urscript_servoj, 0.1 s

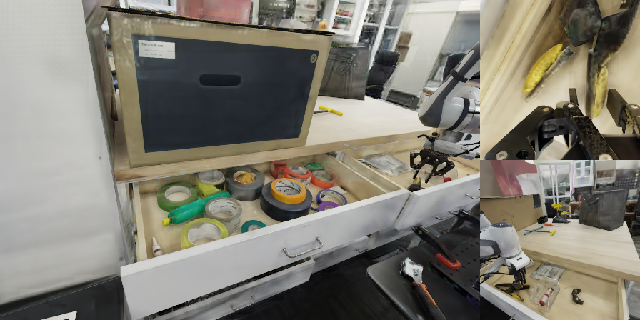R joints -23 30 -9 -135 18 165 9, 403 -278 -112, 0 0 -100, 85 53 0, 37. Camera 33 704 313, 78 -41 -48, -42 -90 9
servoj([-0.3995, 0.5315, -0.1554, -2.3614, 0.3181, 2.8807, 0.1600])
rq_move(148)

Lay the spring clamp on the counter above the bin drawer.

servoj([-0.4099, 0.5632, -0.1412, -2.3489, 0.3264, 2.9005, 0.1538])
